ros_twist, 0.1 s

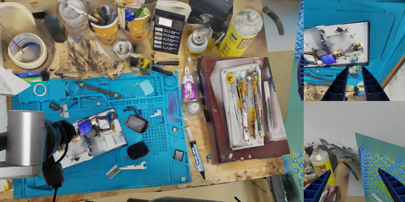R 439 -325 247, 94 25 -24, 26 -97 3, 102. L 235 285 55, 16 7 -98, -37 93 1, 28. Camera 159 28 1027, 19 2 -98, 9 -100 0

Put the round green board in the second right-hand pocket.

right_twist: {linear: {x: 0.000, y: 0.000, z: 0.000}, angular: {x: 0.00, y: 0.00, z: 0.00}}
right_gripper: {position: 0.102}
left_twist: {linear: {x: 0.003, y: -0.193, z: -0.002}, angular: {x: 0.04, y: -0.02, z: -0.07}}
left_gripper: {position: 0.021}
